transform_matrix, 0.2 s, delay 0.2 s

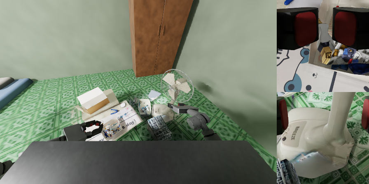R 692 -423 151, 73 -3 -68, -2 -100 2, 106. L 477 398 106, 59 -56 -58, -68 -73 1, 3. Base. Camera 134 -1 923, 71 1 -70, 0 -100 -1
right matrix: 0.684 -0.019 0.729 0.692 0.001 -1.000 -0.027 -0.423 0.730 0.019 -0.684 0.151; gripper: 0.106
left matrix: 0.424 -0.683 0.595 0.477 -0.391 -0.731 -0.560 0.398 0.817 0.005 -0.576 0.106; gripper: 0.003
base: 0.000 0.000 0.000

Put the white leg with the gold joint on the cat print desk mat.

left matrix: 0.428 -0.674 0.602 0.472 -0.388 -0.739 -0.551 0.421 0.816 0.003 -0.578 0.105; gripper: 0.000
